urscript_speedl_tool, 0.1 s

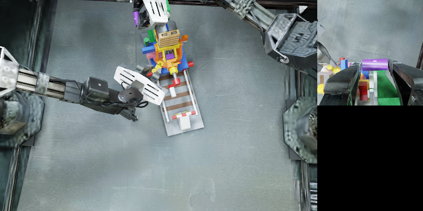R -52 759 435, -49 86 -12, -24 0 97, 39. L -6 861 328, 38 68 63, 86 -1 -52, 12. Camera 948, 1 97 25, 100 -1 0

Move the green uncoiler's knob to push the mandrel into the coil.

speedl(in_tool([-0.012, -0.005, 0.027, -0.01, -0.02, 0.00]), a=5) # right
rq_move(129) # right
speedl(in_tool([0.000, 0.000, 0.000, 0.00, 0.00, 0.00]), a=5) # left
rq_move(219) # left
